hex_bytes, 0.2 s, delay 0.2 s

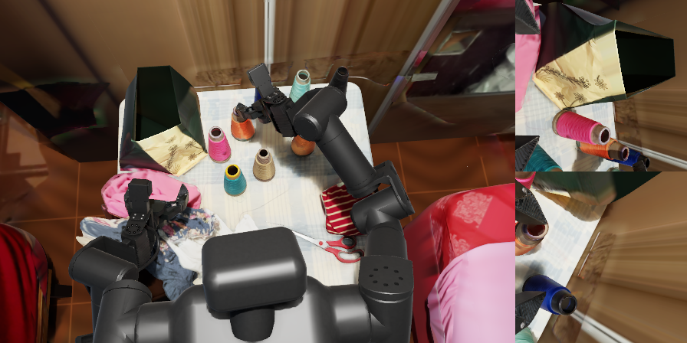R -25 1119 573, -36 75 56, 84 -1 54, 79. L -266 1100 318, 7 62 78, 100 0 -9, 108. Camera 1331, -1 95 30, 100 1 0

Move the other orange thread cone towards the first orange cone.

7C577D7D58127DC7EF42D800800800800800800000
